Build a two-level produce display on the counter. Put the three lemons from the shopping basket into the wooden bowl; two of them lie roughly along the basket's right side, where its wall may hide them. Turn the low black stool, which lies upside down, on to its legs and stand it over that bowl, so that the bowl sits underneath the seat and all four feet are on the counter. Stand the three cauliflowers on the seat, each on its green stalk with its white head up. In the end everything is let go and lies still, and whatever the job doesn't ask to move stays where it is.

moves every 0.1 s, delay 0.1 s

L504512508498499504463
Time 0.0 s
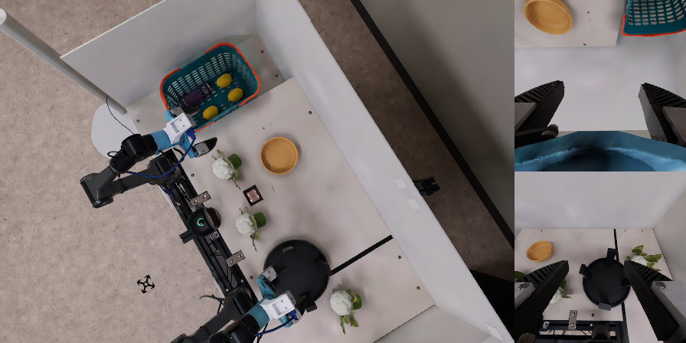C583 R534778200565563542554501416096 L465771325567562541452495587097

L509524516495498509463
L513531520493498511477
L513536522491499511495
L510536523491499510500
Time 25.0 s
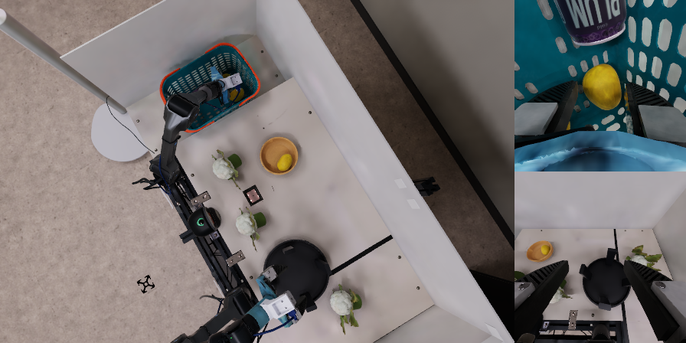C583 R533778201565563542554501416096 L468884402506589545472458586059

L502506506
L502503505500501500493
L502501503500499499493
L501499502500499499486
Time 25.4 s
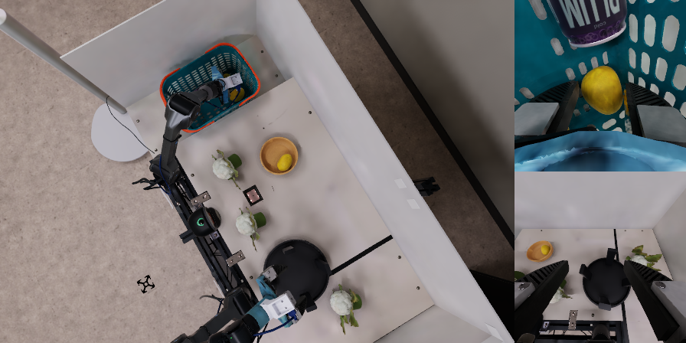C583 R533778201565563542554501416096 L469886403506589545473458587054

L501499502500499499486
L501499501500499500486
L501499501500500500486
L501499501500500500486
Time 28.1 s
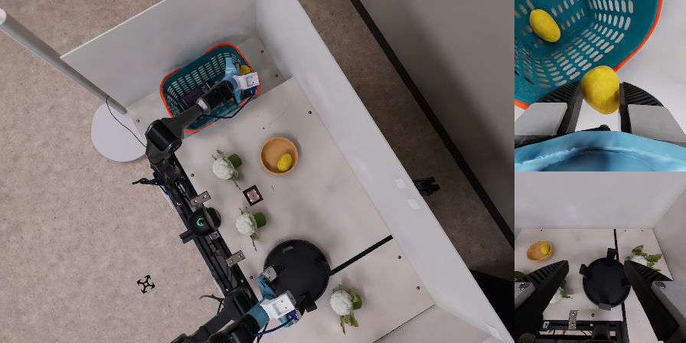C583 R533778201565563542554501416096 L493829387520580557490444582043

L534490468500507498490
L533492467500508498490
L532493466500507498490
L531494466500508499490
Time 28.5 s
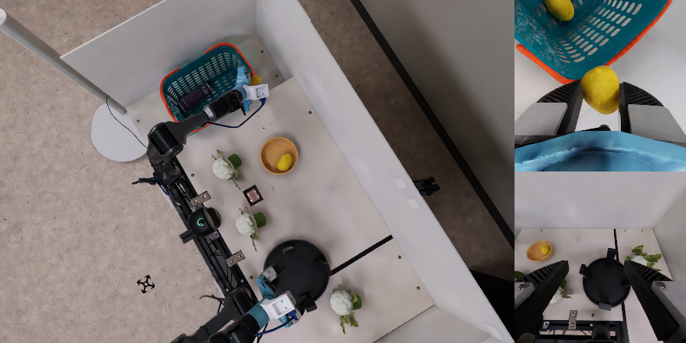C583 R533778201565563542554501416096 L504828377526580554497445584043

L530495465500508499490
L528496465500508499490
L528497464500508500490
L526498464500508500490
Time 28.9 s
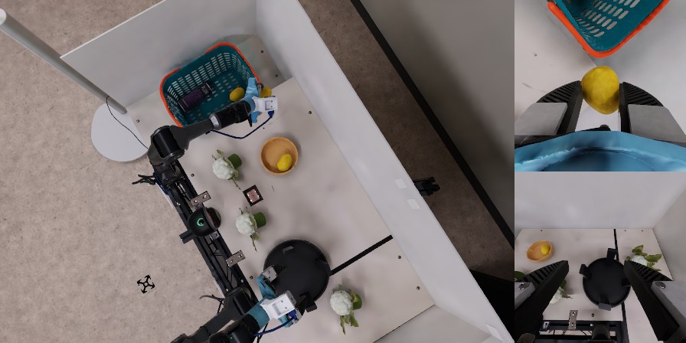C583 R533778201565563542554501416096 L513827365532581550504446584043

L525500463500508500490
L524502462500508501490
L523503461500509502490
L521504460499510502490
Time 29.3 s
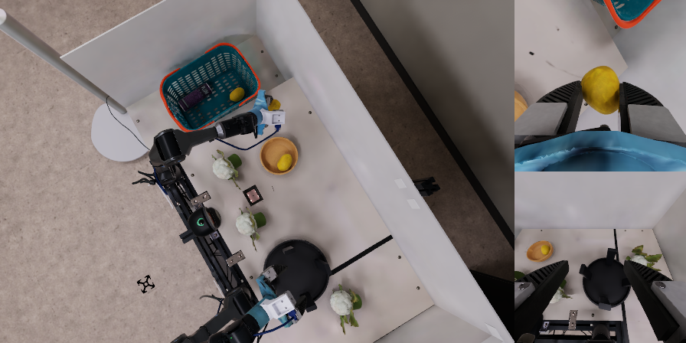C583 R533778201565563542554501416096 L521828353536581546512447584043

L520504460499510502490
L517506459499510503490
L515508458499510504490
L512508461499509504490
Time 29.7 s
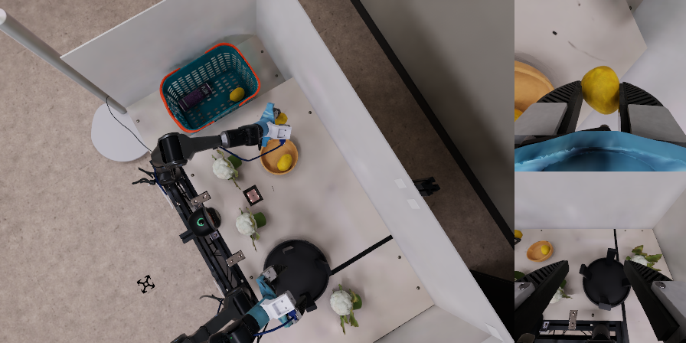C583 R533778201565563542554501416096 L527829340539582541523448582043

L509506469499507503490
L507506475499506502490
L506506479500505502490
L505506481500504502490
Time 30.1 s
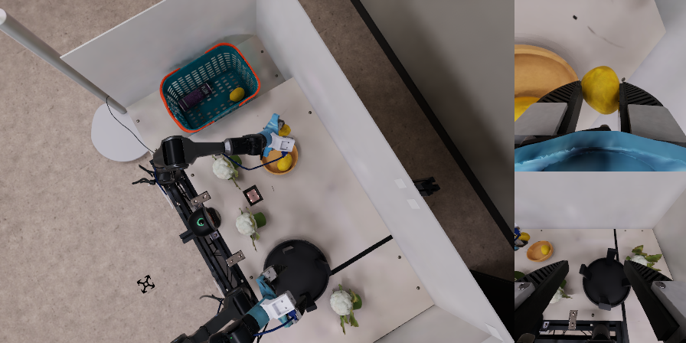C583 R533778201565563542554501416096 L530831331540584538530449581043

L504505483500504502490
L502504486
L502504488499502501490
L502504488
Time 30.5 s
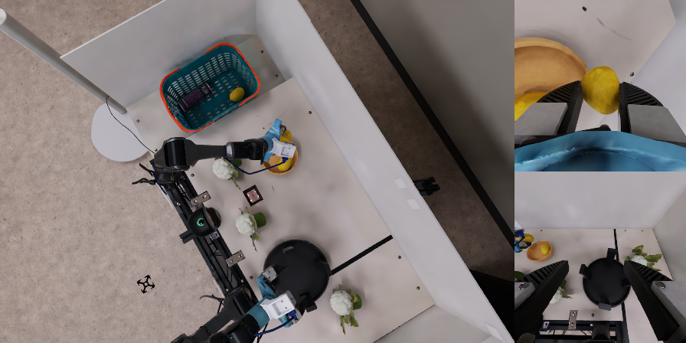C583 R533778201565563542554501416096 L531833327540584536534450580043

L502504488499502501490
L502504488
L501504491
L500503493
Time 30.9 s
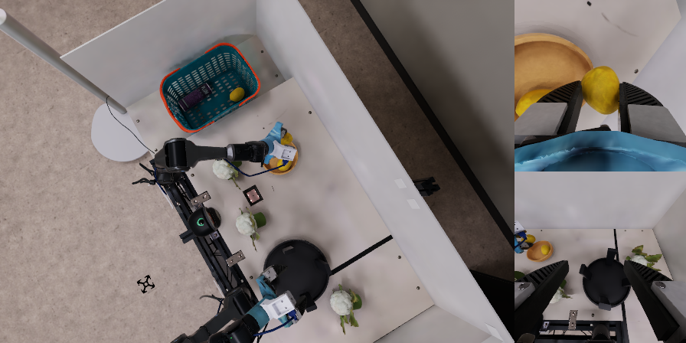C583 R533778201565563542554501416096 L532833325540585535536450579043

L500502495
L500502496
L499502496
L499502496
L499502497
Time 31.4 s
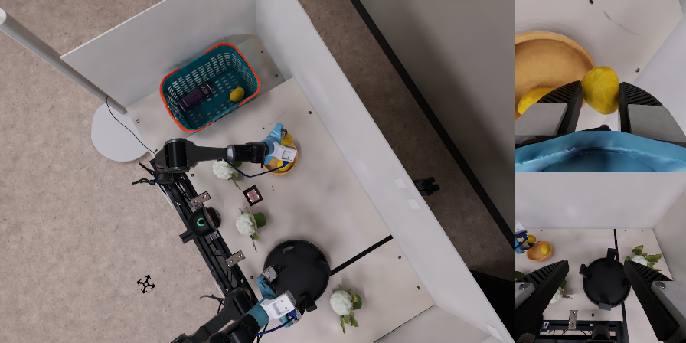C583 R533778201565563542554501416096 L532833324540585535536451579043

L499502498
L499502499
L499502500
hold
hold
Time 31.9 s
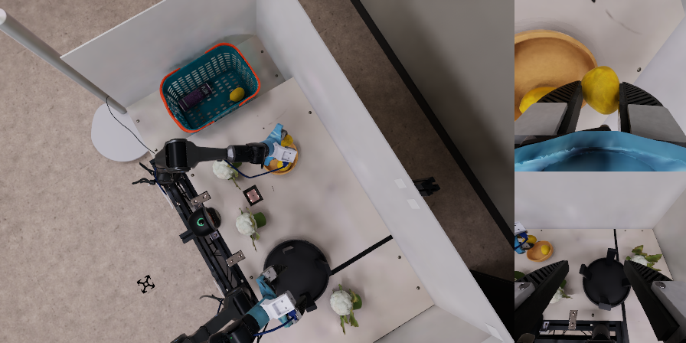C583 R533778201565563542554501416096 L532834324540585535536451579043

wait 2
L501508492500503501490
L502514486500504502490
L503516484500504502490
L505516488500503500490
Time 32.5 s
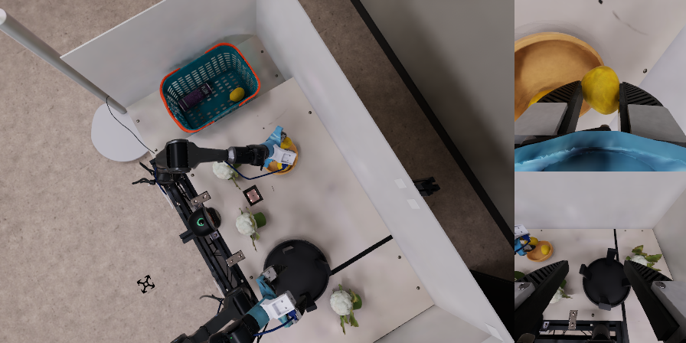C583 R533778201565563542554501416096 L531838320538587533539453579043

L505513494
L505511498501502498490
L505509499501502498490
L505505499501502498490
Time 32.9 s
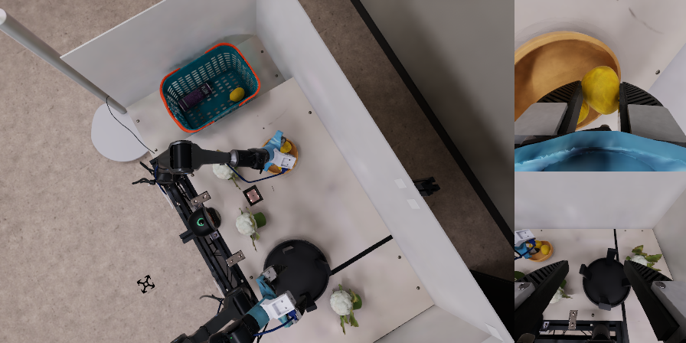C583 R533778201565563542554501416096 L531843319537587532540453579042

L505504499
L504504500
L504506500
L504506500
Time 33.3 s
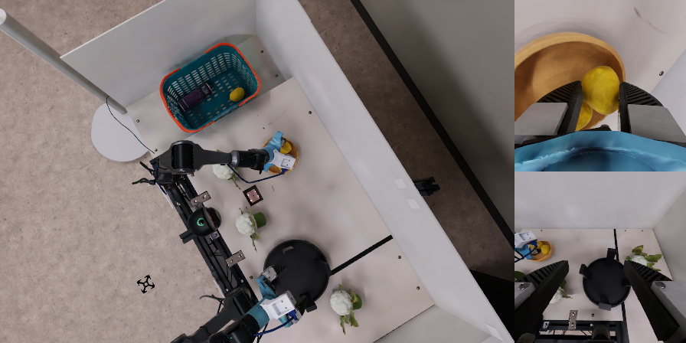C583 R533778201565563542554501416096 L531845318538587532540453579042

L504503500501502499518
L504500500501502499518
L505498500501502498512
L505498500
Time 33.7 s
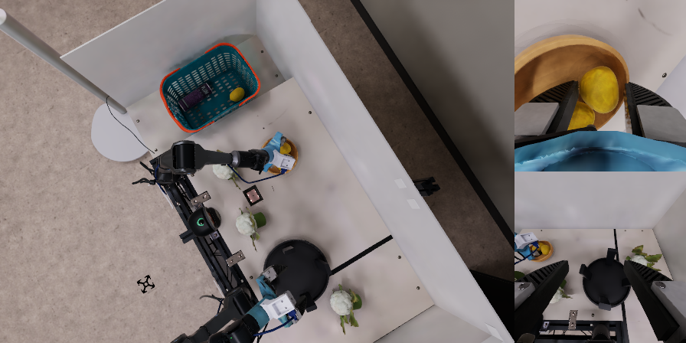C583 R533778201565563542554501416096 L531847318538587532540453579058

L504498500
L504498500
L503499500
L502499500
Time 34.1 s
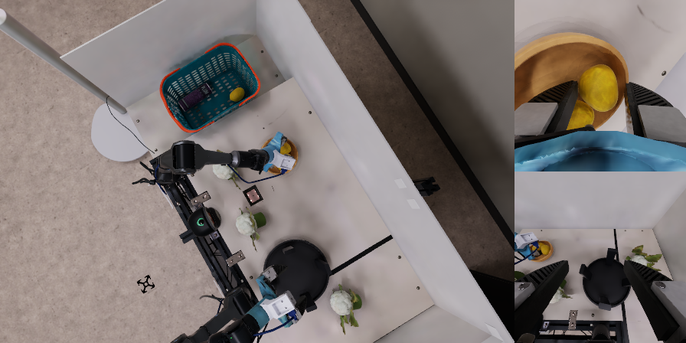C583 R533778201565563542554501416096 L532847318539586532540452578059

hold
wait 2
L497490498
L494479497
L486466503499498500500
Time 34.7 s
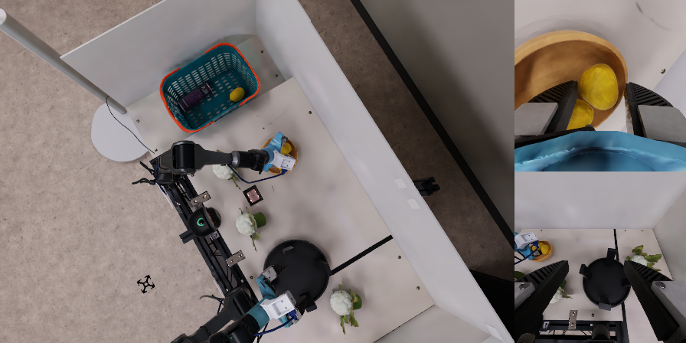C583 R533778201565563542554501416096 L532845318540586533541451577059

L480455509497495500500
L477459520495493500500
L476466529493491500500
L475473533493491500500
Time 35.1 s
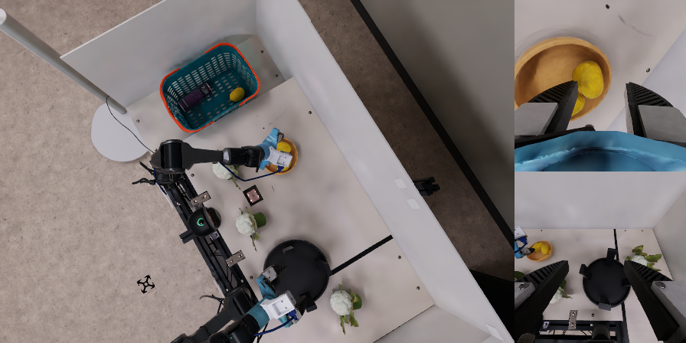C583 R533778201565563542554501416096 L526833322539587531537454581059

L474478534492491499507
L475480534492491498507
L475482535492491498500
L483487523494494499500
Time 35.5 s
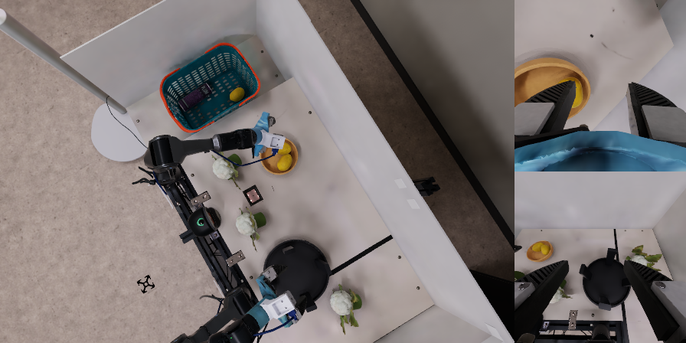C583 R533778201565563542554501416096 L518827334536589528527461588065

L483489523494494499500
L481489526493493498500
L477488532492491497500
L483490523495493497500
